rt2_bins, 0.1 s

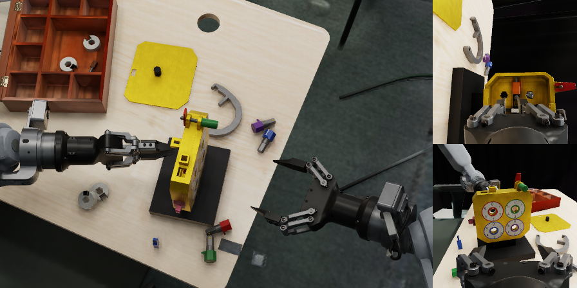R 418 81 117, 5 93 -36, 100 -5 0, 90. L 416 257 103, 45 -88 -14, 6 -13 99, 22. Camera 108 33 1015, 35 15 -92, 40 -92 0

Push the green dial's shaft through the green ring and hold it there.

0 128 128 128 128 128 128 0 123 128 128 135 131 128 170
